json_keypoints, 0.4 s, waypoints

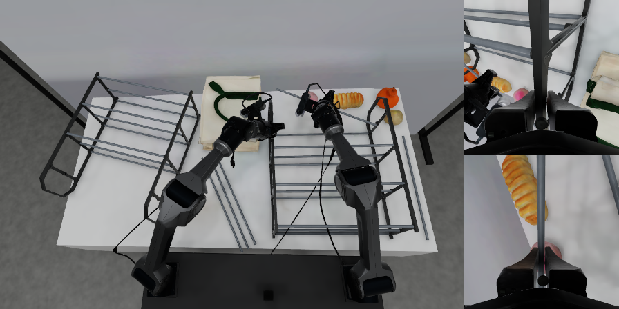R 619 -260 108, 61 -23 -76, -68 33 -65, 8. L 477 -53 179, 35 -45 -82, 1 88 -48, 13. Camera 18 7 1084, 38 8 -92, 2 -100 -8
{"right": {"points": [546.2, -232.5, 199.4, 628.8, -264.3, 117.1, 609.9, -255.1, 99.2]}, "left": {"points": [434.6, 1.6, 277.0, 476.7, -38.1, 170.6, 476.5, -67.3, 186.5]}}

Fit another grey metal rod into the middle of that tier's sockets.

{"right": {"points": [544.0, -242.4, 203.1, 624.2, -269.0, 117.3, 610.2, -262.5, 104.5]}, "left": {"points": [434.0, 1.4, 276.8, 476.6, -44.0, 173.7, 476.5, -61.5, 183.4]}}
